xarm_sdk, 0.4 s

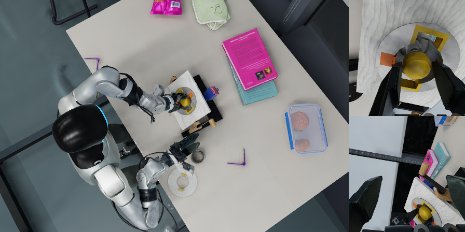R 307 -165 216, 100 3 2, 2 -17 -99, 83. L 356 -4 147, 69 -7 -72, 71 28 64, 39. Camera 157 -260 1229, 12 20 -97, 85 -53 0
right.set_servo_cartesian([307.2, -165.4, 216.4, -89.0, -9.9, -88.3])
right.set_gripper_position(849)
left.set_servo_cartesian([356.3, -4.4, 146.6, 138.3, 14.0, 99.6])
left.set_gripper_position(397)

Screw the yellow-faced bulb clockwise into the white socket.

right.set_gripper_position(850)
left.set_servo_cartesian([355.3, -4.2, 145.7, 137.6, 10.8, 95.9])
left.set_gripper_position(334)
